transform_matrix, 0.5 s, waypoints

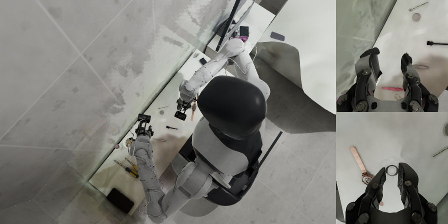R 268 -66 49, -8 25 -96, 97 25 -1, 23. L 361 182 154, 38 -46 -80, -86 -50 -12, 38. Camera 144 247 1383, 13 -17 -98, -78 -62 0
right matrix: -0.236 0.969 -0.076 0.268 0.936 0.247 0.251 -0.066 0.262 -0.012 -0.965 0.049; gripper: 0.023
left matrix: 0.350 -0.856 0.381 0.361 -0.734 -0.503 -0.456 0.182 0.581 -0.120 -0.805 0.154; gripper: 0.038

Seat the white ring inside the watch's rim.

right matrix: -0.372 0.923 -0.102 0.239 0.891 0.386 0.239 -0.137 0.260 -0.002 -0.965 0.043; gripper: 0.020
left matrix: 0.277 -0.934 0.224 0.363 -0.858 -0.345 -0.380 0.114 0.432 -0.087 -0.897 0.110; gripper: 0.039
